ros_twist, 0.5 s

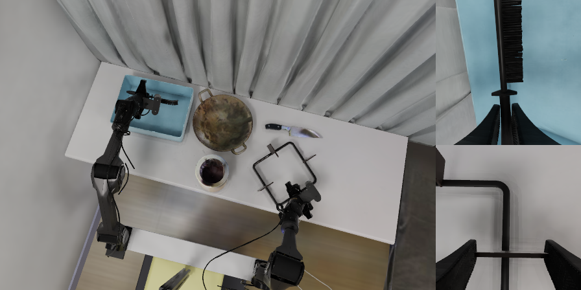R 333 -385 76, 49 -30 -82, -68 -72 -14, 66. L 573 339 138, 57 1 -82, -82 3 -57, 11. Camera 77 -96 1484, 26 7 -96, 24 -97 0

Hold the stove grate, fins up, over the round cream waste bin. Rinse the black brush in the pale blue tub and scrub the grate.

right_twist: {linear: {x: 0.001, y: 0.001, z: -0.008}, angular: {x: 0.00, y: 0.00, z: 0.00}}
right_gripper: {position: 0.025}
left_twist: {linear: {x: 0.002, y: 0.002, z: -0.025}, angular: {x: -0.01, y: 0.09, z: -0.01}}
left_gripper: {position: 0.000}
